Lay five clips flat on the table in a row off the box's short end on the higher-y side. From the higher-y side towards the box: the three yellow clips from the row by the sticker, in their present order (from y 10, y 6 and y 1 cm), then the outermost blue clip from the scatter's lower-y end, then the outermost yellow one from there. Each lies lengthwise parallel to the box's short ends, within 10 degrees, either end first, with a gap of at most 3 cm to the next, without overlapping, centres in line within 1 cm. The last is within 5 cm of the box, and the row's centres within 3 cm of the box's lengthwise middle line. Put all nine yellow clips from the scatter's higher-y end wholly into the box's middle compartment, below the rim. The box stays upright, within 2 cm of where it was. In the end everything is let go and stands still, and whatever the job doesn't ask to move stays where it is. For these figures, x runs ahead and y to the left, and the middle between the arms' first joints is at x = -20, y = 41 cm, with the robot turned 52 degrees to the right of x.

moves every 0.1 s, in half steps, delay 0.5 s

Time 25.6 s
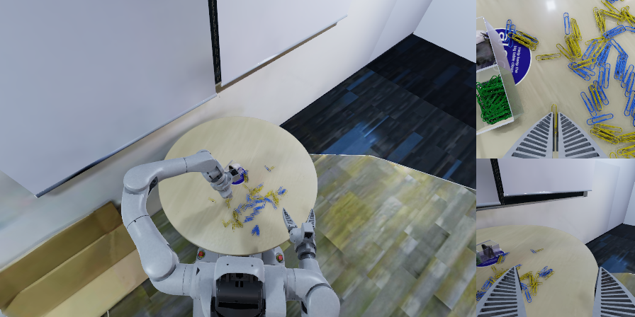C556 R572791374504534594600501496119e544752211 L493823402518598511553500415004e418696359

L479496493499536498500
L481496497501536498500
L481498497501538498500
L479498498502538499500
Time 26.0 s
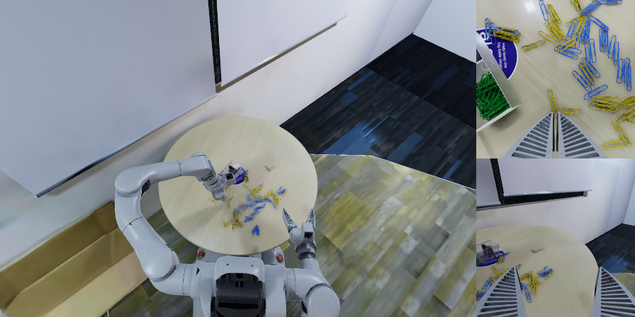C556 R572791374504534594600501496119e544752211 L486823399520598506529500404004e413695356

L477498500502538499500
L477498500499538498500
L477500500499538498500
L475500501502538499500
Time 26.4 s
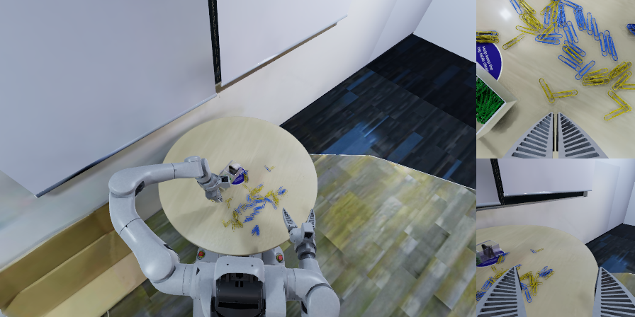C556 R572791374504534594600501496119e544752211 L481824398521598500502499400004e411692354

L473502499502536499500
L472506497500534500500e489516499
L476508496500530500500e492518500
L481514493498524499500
